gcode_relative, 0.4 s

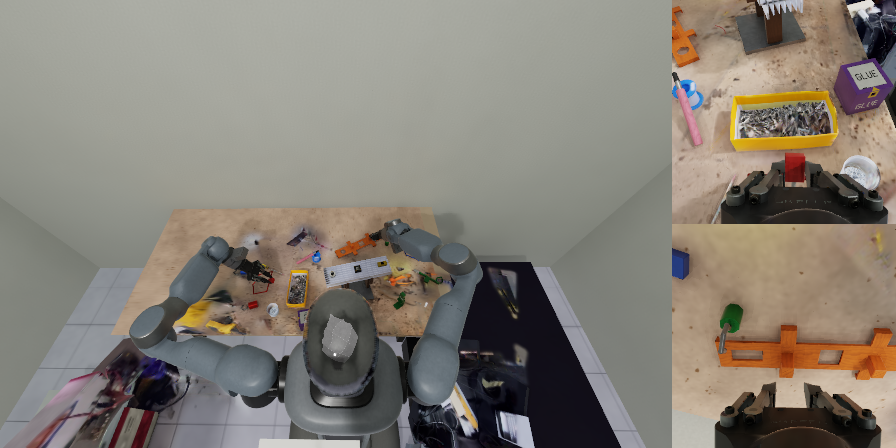R 739 -158 71, 54 29 -79, -47 88 0, 30. L 448 326 129, -4 -56 -83, -99 10 -2, 22. Camera -122 -9 1254, 62 3 -78, 1 -100 -3

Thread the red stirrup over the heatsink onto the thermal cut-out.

T1 G91 G1 X0.0 Y0.0 Z0.0 A0.0 B0.0 C0.0 S31.3
T2 G91 G1 X13.6 Y-97.1 Z58.3 A-21.7 B3.0 C4.4 S0.0
